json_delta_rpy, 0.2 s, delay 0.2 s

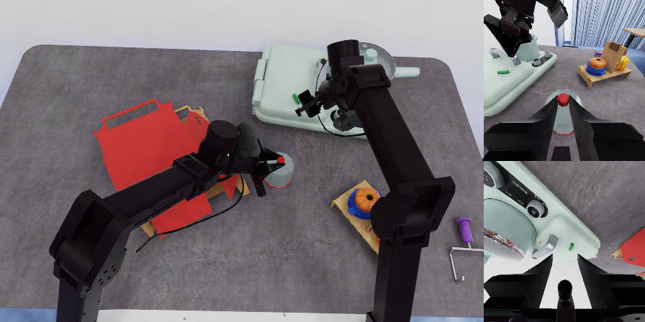R 558 -215 156, 52 12 -84, -48 86 -17, 47. L 396 -117 117, 22 -89 -40, -97 -24 0, 19. Camera 0 2 850, 48 -4 -88, -2 -100 3

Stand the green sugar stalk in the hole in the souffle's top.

{"right": {"position": {"x": 3.1, "y": 3.9, "z": -0.1}, "rotation": {"roll": 2.3, "pitch": 0.1, "yaw": -2.0}}, "left": {"grip": 0.00}}
